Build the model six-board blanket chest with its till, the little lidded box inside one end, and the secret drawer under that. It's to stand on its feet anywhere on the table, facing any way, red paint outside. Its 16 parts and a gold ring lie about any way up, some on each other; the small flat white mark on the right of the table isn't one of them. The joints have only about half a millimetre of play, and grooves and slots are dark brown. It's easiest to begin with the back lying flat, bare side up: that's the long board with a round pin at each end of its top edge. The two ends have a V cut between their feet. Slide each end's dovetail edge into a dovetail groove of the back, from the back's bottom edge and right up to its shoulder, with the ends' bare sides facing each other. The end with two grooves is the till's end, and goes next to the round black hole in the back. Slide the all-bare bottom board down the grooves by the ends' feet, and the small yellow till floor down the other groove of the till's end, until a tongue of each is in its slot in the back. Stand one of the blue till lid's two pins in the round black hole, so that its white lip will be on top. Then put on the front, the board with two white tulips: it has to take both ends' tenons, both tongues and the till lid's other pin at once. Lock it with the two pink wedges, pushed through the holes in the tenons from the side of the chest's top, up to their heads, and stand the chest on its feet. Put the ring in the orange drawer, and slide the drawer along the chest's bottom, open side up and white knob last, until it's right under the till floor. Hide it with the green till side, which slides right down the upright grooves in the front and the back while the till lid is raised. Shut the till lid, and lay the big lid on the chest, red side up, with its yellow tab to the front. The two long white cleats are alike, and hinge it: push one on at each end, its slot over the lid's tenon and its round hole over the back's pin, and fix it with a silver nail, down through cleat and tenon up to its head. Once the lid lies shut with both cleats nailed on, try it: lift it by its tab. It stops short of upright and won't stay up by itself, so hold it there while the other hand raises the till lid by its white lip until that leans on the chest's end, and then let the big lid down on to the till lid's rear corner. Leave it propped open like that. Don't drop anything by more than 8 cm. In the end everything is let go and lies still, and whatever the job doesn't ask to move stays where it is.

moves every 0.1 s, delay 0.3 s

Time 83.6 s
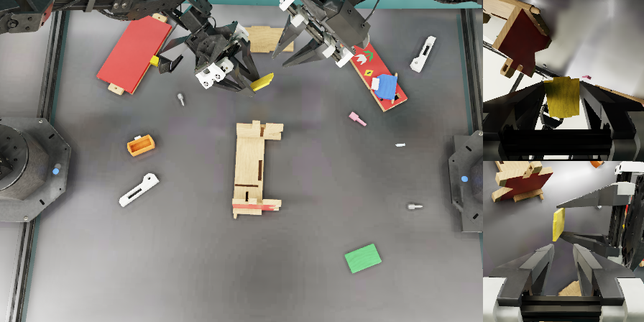C576 R516675339432560458427451548020 L505688331565555447529546584034

L501489501500498498490
L501489501
L500490501
L500490501
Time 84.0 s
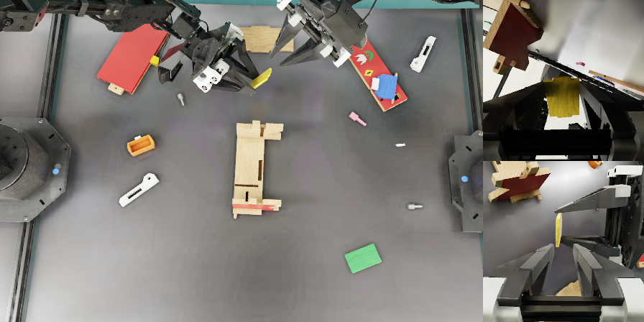C576 R515675339432559458427450547020 L505688333573549452526544586034

L500492500
L500495500
L500498500
hold
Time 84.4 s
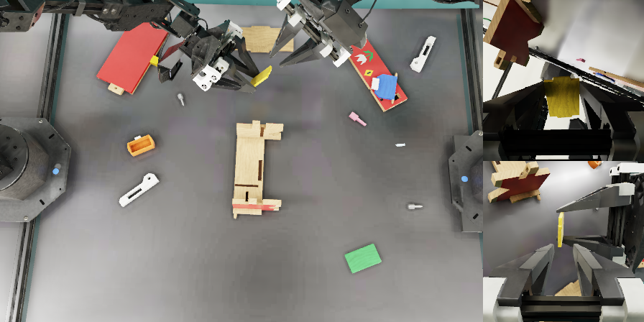C576 R515675339432559458427450547020 L505686333574548453526543586034

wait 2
R499502499500501501500
R497504497501502502500
R498506496
R498507494
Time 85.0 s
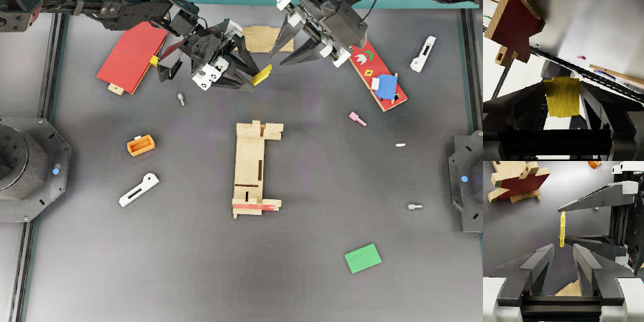C576 R515675339431559458428450547020 L506685333574548453526543586034

R498508494
R498508494
R499509495
R498510494
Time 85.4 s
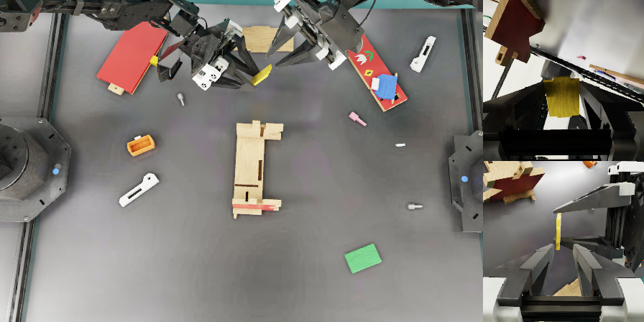C576 R513676339429558460430447548020 L505685333574548453526543586034

R498509494
R498508494
R497508495
R498507495
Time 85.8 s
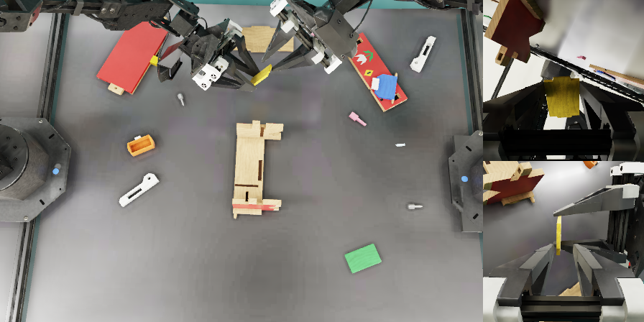C576 R511677338429558460430447548020 L506685333574548453526543586034

R500505497
R501504498
R502503499
R502503499
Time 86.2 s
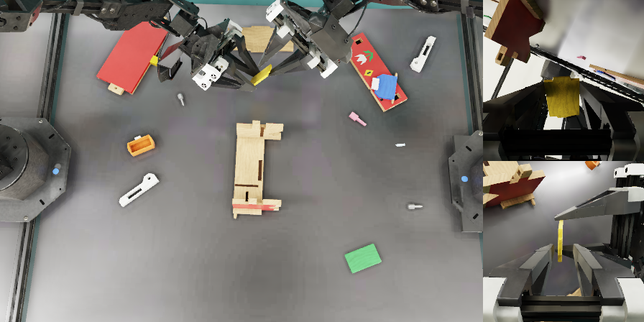C576 R510679336430558460429448548020 L505685333574548453526543586034

R502503499499500499480
R502503499499500499480
R502502498499500500492
hold
hold
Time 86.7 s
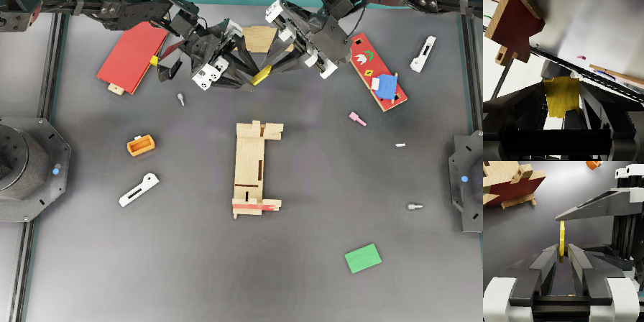C576 R510679336430559460429448548008 L505685333574548453526543586034

hold
hold
hold
hold
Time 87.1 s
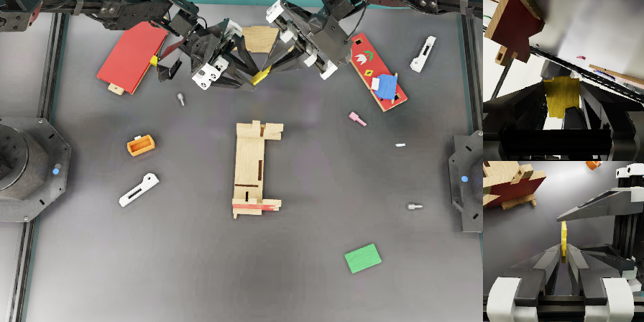C576 R510680336429558459430448549003 L505685333574548453526543586034

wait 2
L500500500500500499517
L500500500500500500517
L500500499500500500513
R499499501
R499499501
R499499501
hold
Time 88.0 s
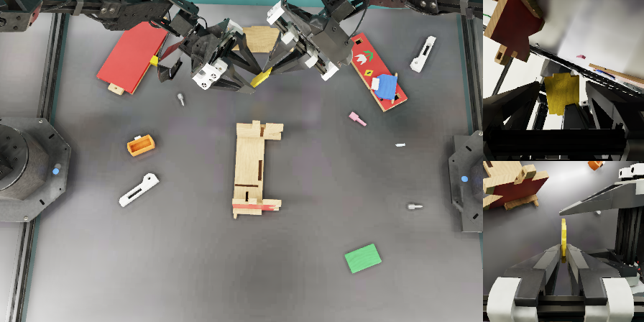C576 R510680336430558459429449549003 L506685333575548454526543586048

hold
R499498501
L490494506
L480487512
L466478509
L456474503
R489490494502498496498 L450474491
R479480486505496492498 L447476483
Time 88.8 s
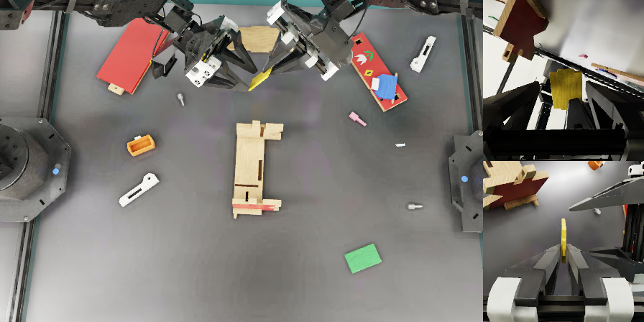C576 R510680336430558459429449548003 L503684334574548453527543586048

R467464474509496489498 L451485481500500500500
R459451469513496488498 L454494480
R460445459516496488498 L467502484500500500500
R464447450517495488498 L477505488
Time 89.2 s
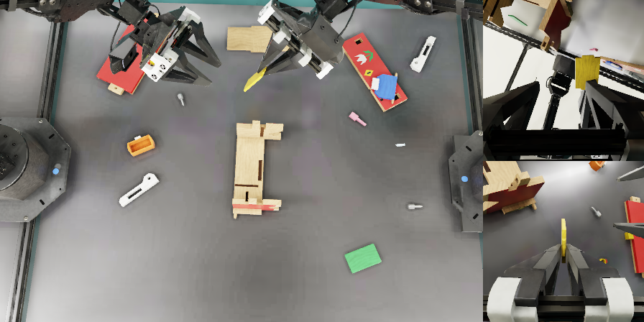C576 R507677333435564459425454547003 L484673331575548454527542587048

R480465436516490484498 L488506494
R494483426514485480498 L494504498
R509503429511482477498 L497504500
R518516437510482476498 L499504501
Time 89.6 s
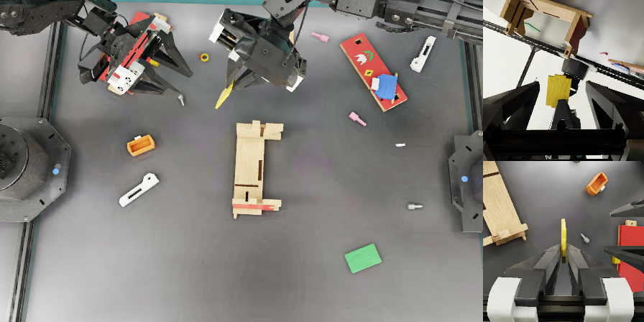C576 R494663318451580467415463537003 L473672326575548454527541587048

R521519452509486478498 L499504501
R520518462509489481498 L499504501
R512517478506493489498 L499503501
R505518491504496494498 L500503500
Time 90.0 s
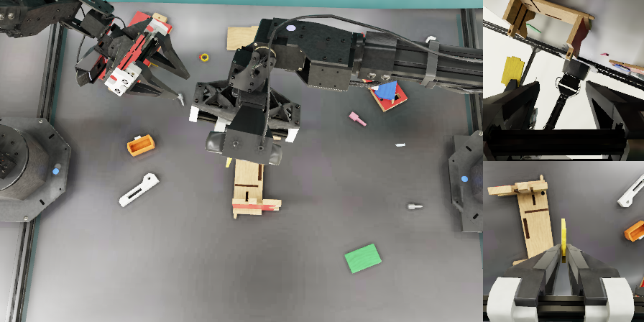C576 R497664293482594470402486514003 L473672325575548454528541587048

R501511499 L500504500
R501507502 L500502501
R500504502
R500503502
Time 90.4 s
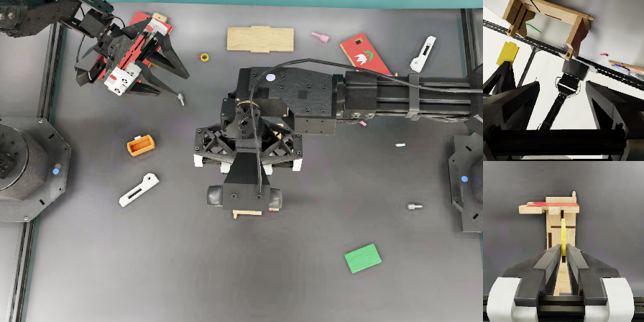C576 R501669284498597475400499504003 L472672325575548454527541587048

R500504502
R500502501
R501502501
R501502501
hold
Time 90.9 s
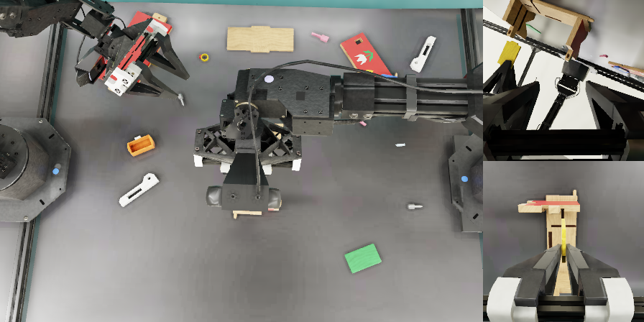C576 R501670285499597476400500504003 L472673325575548454527542587048

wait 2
R500503500
R500506499500501500498
R499506499
R500507498
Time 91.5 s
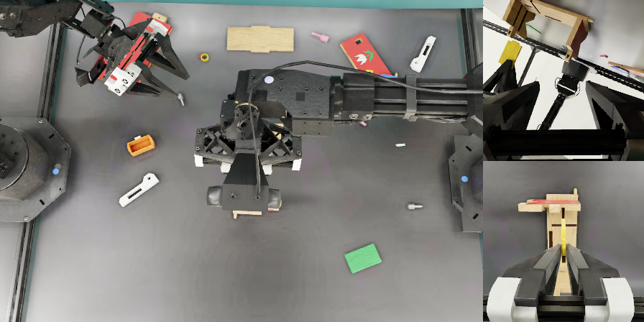C576 R501671285499597476400500504003 L472673326575548454527542587048

R500508497
R500507497500501500498
R500507496
R500507495
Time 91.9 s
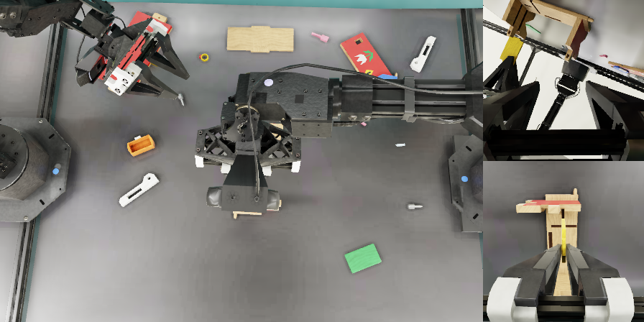C576 R501672285499597476400500506003 L472673326575548454527542587048

R500507495
R501506495
R501507496
R500506496
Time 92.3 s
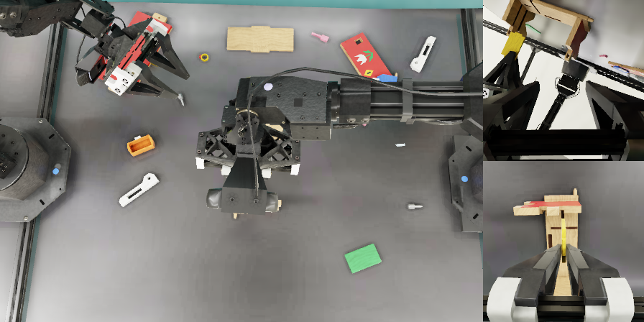C576 R501675285498597476400500507003 L472673326575548454527542587048

R500503496
R500501497
R500500497
R500500498
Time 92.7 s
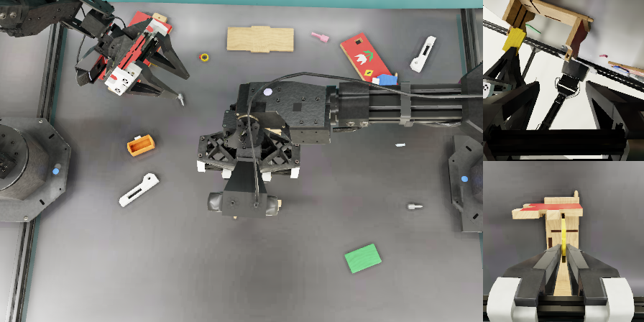C576 R502677284498597477400500507003 L472673326575548454527542587048

R500500498
R500500498
R500500497
hold
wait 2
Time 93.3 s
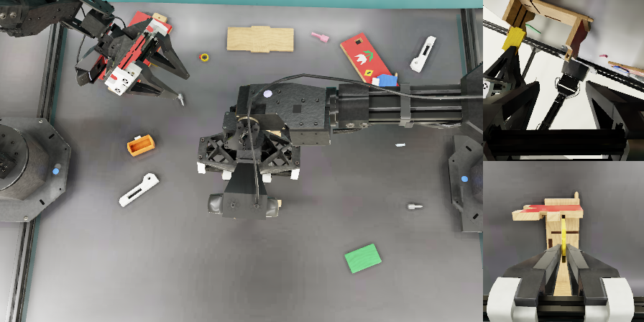C576 R502678283498597476400500507003 L472673326575548454527542587048

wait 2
R500500501
R500501501
R500502501
R500503501499499500498
R500504501
R500506502
R500508503
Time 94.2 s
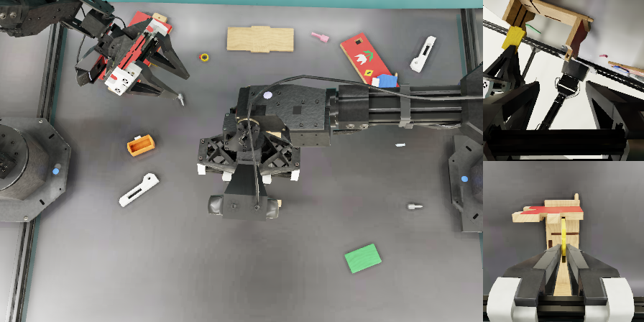C576 R502678283498597476400500507003 L472673326575548454527542587048

R500508503
R500509502
R500509502
R499507501
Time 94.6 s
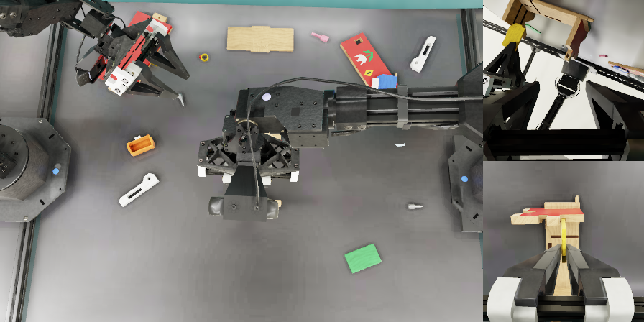C576 R502679283499597475400500506003 L472673326575548454527542587048

R499508501
R499508500
R499508500
R500508499
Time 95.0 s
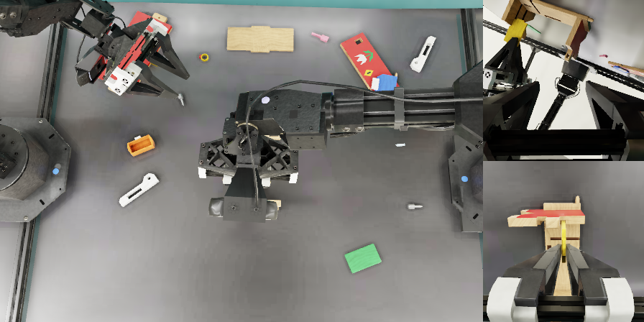C576 R501682283499597475400500506003 L472673326575548454527542587048

R500509500
R500509499
R500509499
R500509499
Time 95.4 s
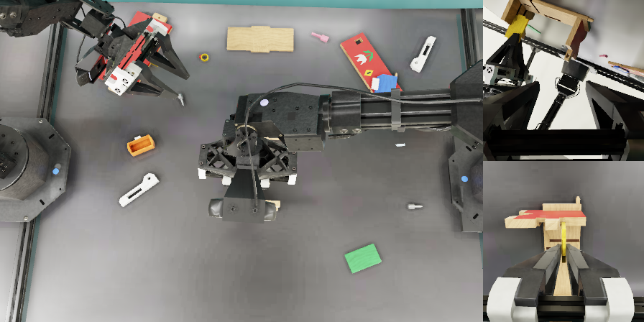C576 R501685283498597475400500507003 L472673326575548454527542587048

R501509500
R501510499
R501510499
R501509499
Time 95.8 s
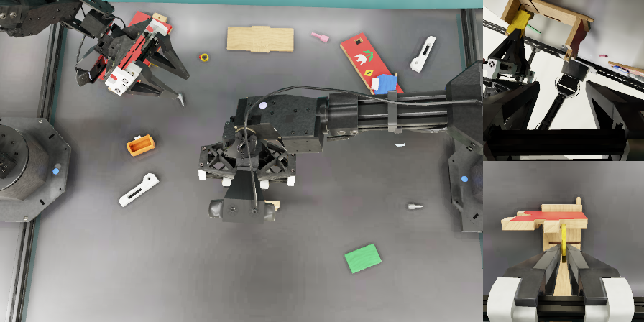C576 R501687283498597475400500507003 L472673326575548454527542587048

R501509500
R500509499
R501509499
R501506499
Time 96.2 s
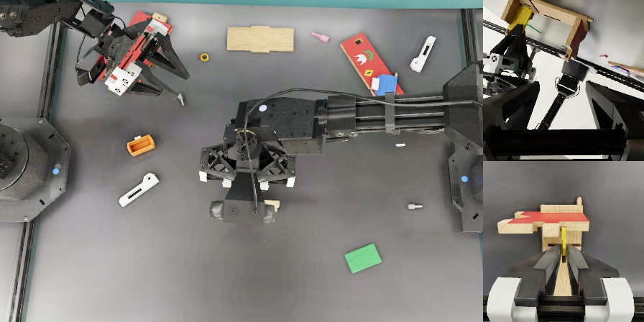C576 R501689283498597475400499507003 L472673326575548454527542587048

R501503499
R501503500
R502504500
R501503499
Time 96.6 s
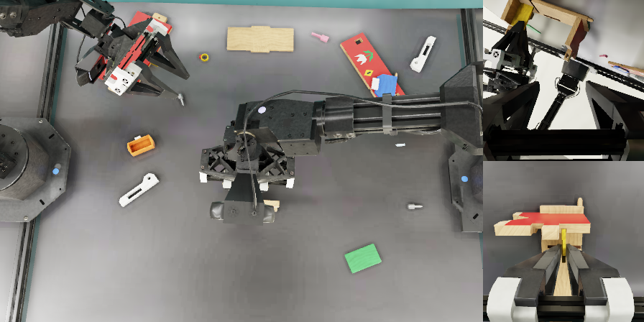C576 R501691283498597475400500506003 L472673326575548454527542587048

R501503499
R501503499
R501504500
R501503500
R501503499
R500503499500500499514
R500503500500500500506
R500500500500500500514
R499496501500500501510
R499484504500500501507
R499473507
R496467519502506502540
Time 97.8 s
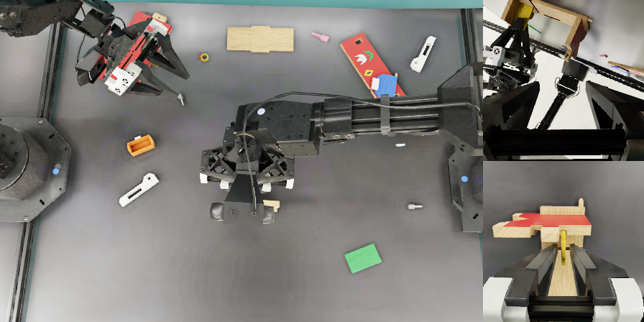C576 R501692282499597475400500506015 L472673326575548454527542587048

R491464531504511504540
R489463543505517505528
R490463549506520504509
R492461554507523505500
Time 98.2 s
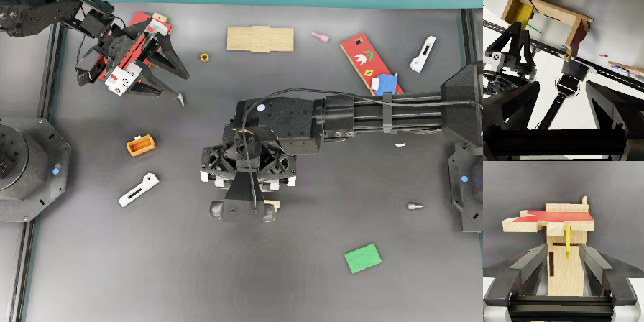C576 R502688284500597476400502508042 L472673326575548454527542587048

R493460558507525505500
R497463564507529505500
R500467571507532504500
R506476577507536502500
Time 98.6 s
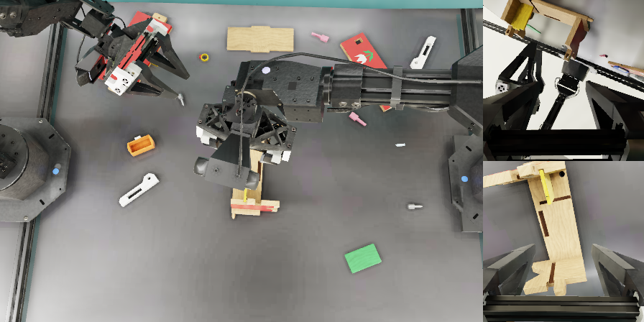C576 R500681299495598483405501531060 L472673326575548454527542587048

R512483581507539501500
R518495582506540500500
R523508581504540499500
R527523575502538497500
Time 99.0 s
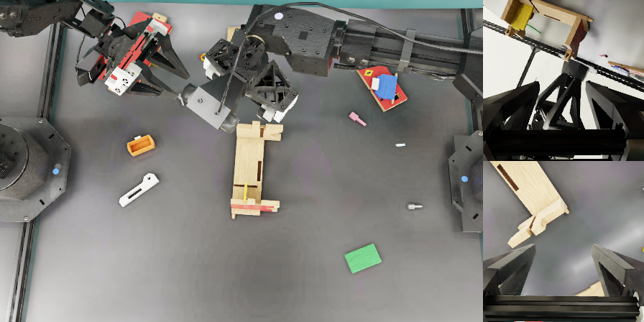C576 R502675321491599493425498566060 L472673326575548454527542587048

R530534569500536496500
R530534556500530495500
R530533547500526495500
R527528537500522496500
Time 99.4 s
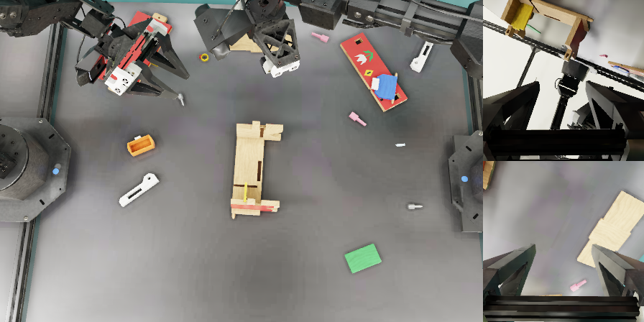C576 R510681347493600500464498593060 L472673326575548454527542587048

R525525531500519497500
R517522522500512498500
R510519514501507499500
R506510509501504500500
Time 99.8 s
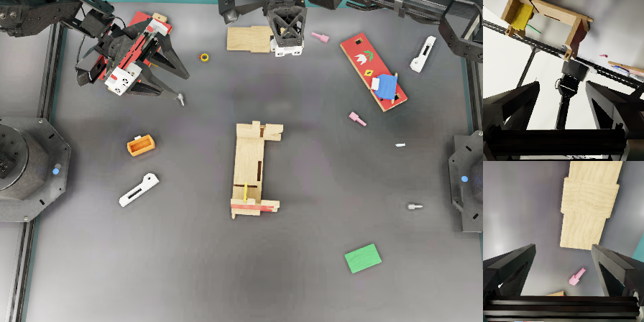C576 R520693361499600500494500600060 L472673326575548454527542587048

R502503506
R502498506
R502498505
R502497505
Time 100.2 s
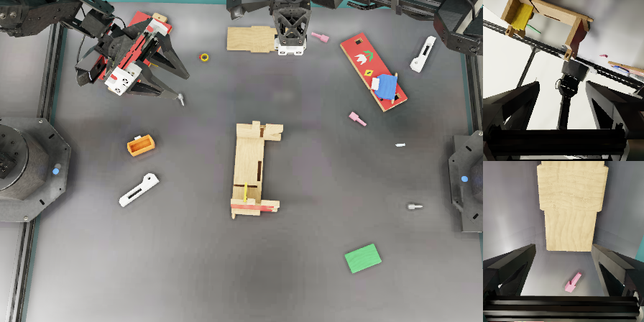C576 R523699364501600499502501600060 L472673326575548454527542587048

R502497506
R502497504
R502498504
R501497503
R500498502
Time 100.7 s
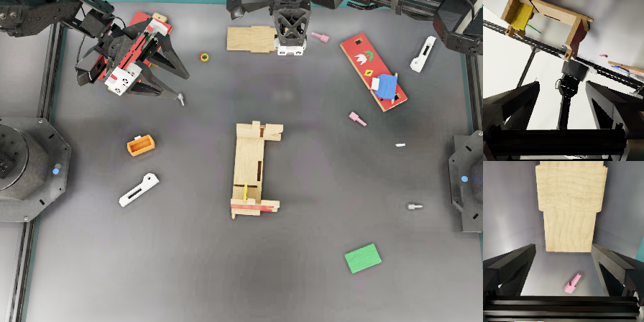C576 R523700364501600499502501600060 L472673326575548454527542587048

R500498501
R499498500
R499498500
R499497500
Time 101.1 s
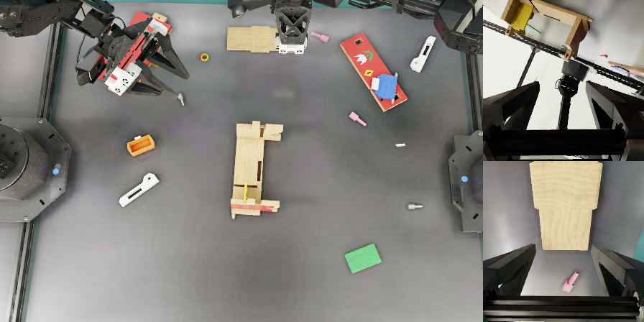C576 R524700365501600500503500600060 L472673326575548454527542587048

R499498500
R499498500
R500498501
R499498500
hold
R499498500
R499498500
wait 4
R499501501
R500504502
R500506502
R500509501
R501512500
R502513500
R504514499
R504513498
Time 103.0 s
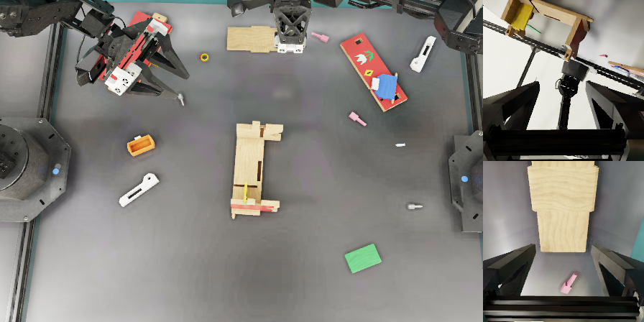C576 R523699366499600501503499600060 L472673326575548454527542587048

R504513498
R504513498
R505513497499500497500
R505513497499500497500
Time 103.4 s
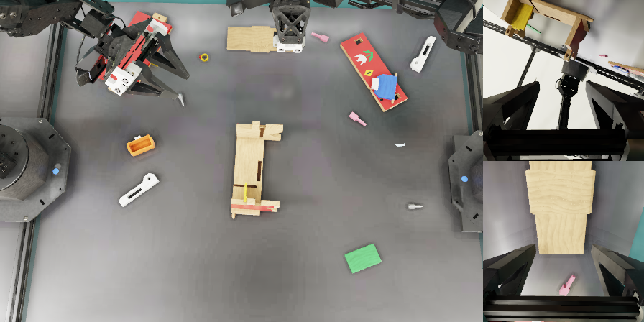C576 R522699366498600502503498600060 L472673326575548454527542587048

R503510498499500498460
R502507499499500499460
R502504499499500499460
R501503499500499499472
R501503499500499499486
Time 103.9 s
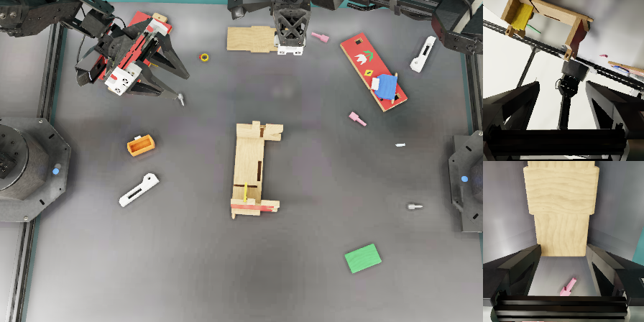C576 R523702366500600501503499600037 L472673326575548454527542587049

R501503500
R501503500
R501503500
R500500500
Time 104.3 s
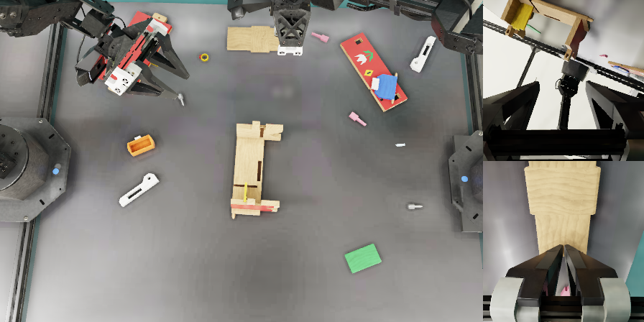C576 R523702366500600501503499600000 L472673326575548454527542587049

R500500500500500500500
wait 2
R501494501
R500488500
R500488500500500500540
R499489501501500501540
R496488503502500502540
R497489503502500502531
R496488502501500502517
R496489503501500502507
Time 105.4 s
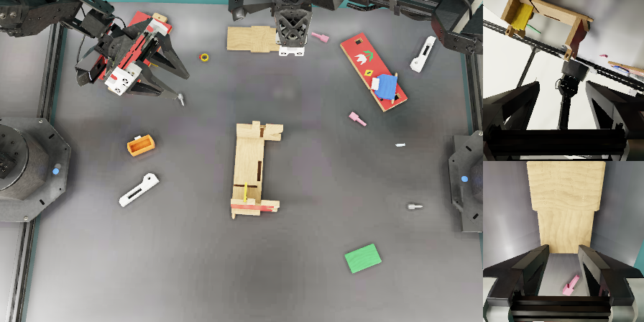C576 R524702365502600500503500600036 L472673326575548454527542587049

R495489503
R497491503
R497493501
R499488501
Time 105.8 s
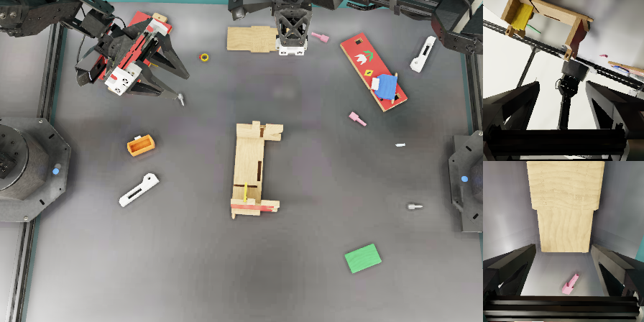C576 R524701365502600500503500600059 L472673326575548454527542587049

R499481500
R500481500
R500484500
R500491499
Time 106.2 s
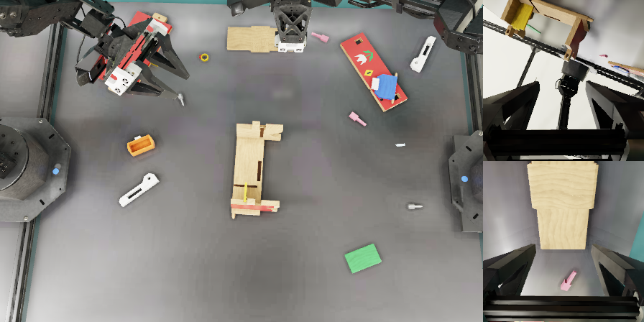C576 R523698366501600501503499600060 L472673326575548454527542587049

R500496500
hold
hold
hold
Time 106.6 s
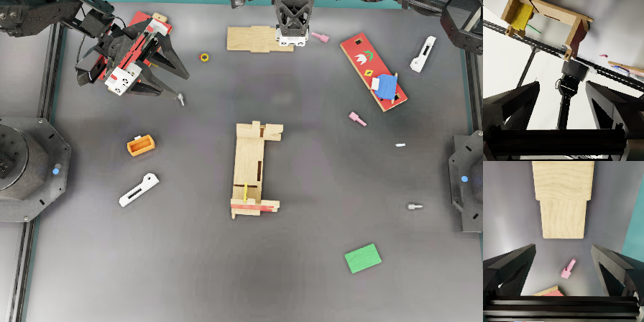C576 R523693366501600501503499600060 L472673326575548454527542587049

hold
R500505500
R501510499
R501512499
R503515498
R505515498
R504516497
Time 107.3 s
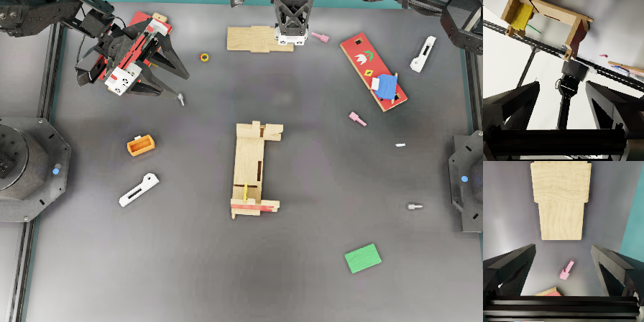C576 R523693366499600502503498600060 L472673326575548454527542587049

R504518497498500498500
R505520497498500497500
R505519497498500497500
R506518496498499497500
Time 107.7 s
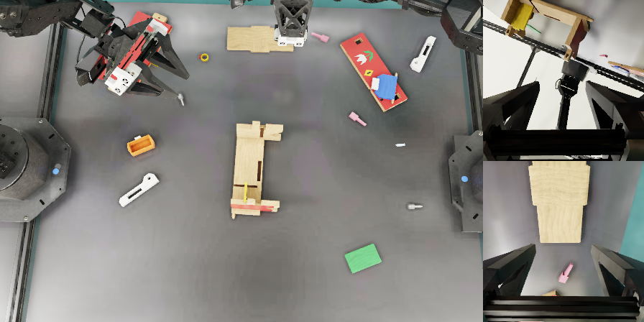C576 R522694367498600502503498600060 L472673326575548454527542587049

R506516497498499497500
R505515497498500497500
R505515497498500497500
R505515497498500497500
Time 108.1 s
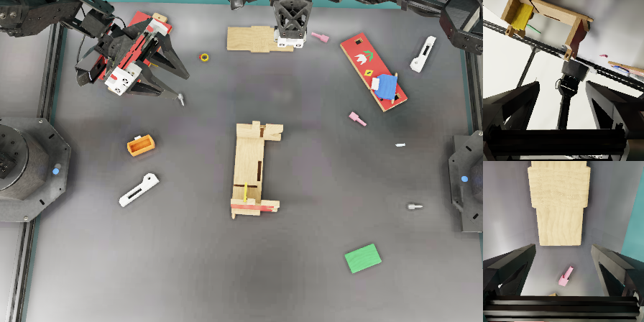C576 R522695367498600502503498600060 L472673326575548454527542587049

R504512497498500498500
R503507499
R502503500
R501502499
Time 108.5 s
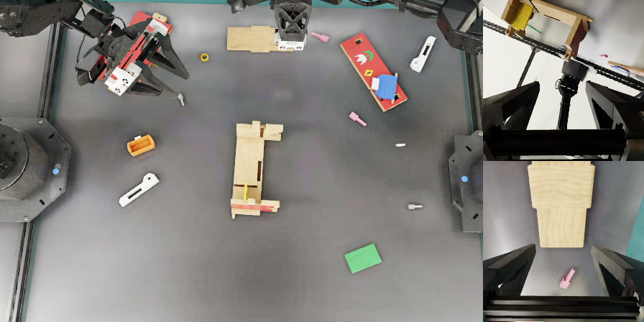C576 R523698366500600501503499600060 L472673326575548454527542587049

hold
hold
hold
R499503499
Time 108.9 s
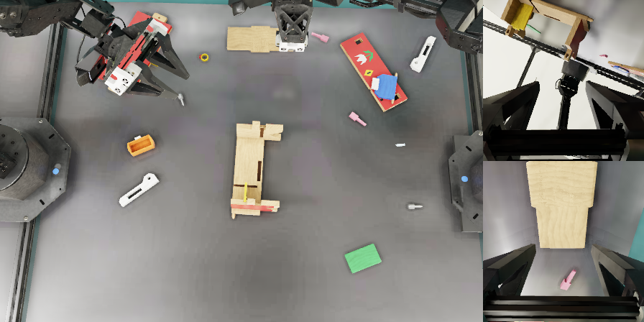C576 R524699366500600501503499600060 L472673326575548454527542587049

R499506499
R499504499
R499505499
R499506499
R500506499
R499506500
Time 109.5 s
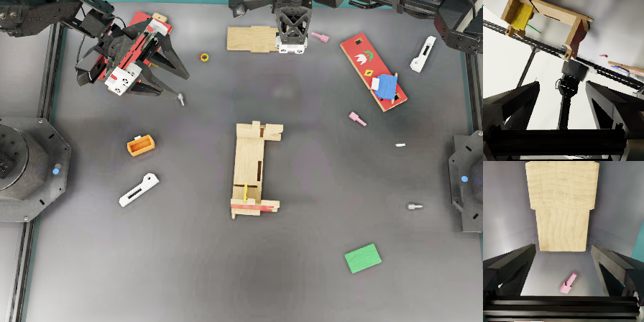C576 R524700366500600500503500600060 L472673326575548454527542587049

R499506500
R500504500
hold
hold
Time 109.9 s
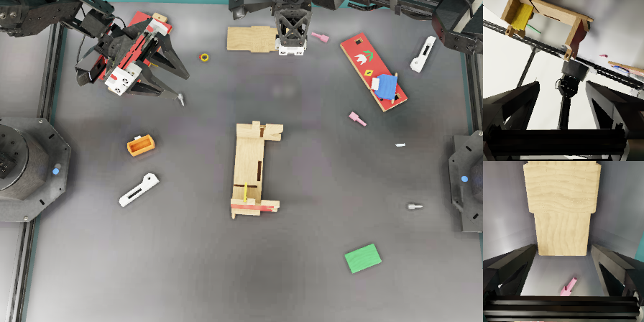C576 R524702366500600500503500600060 L472673326575548454527542587049

hold
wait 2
R499500499500500500460
R500500499500500499460
R500500500500500500460
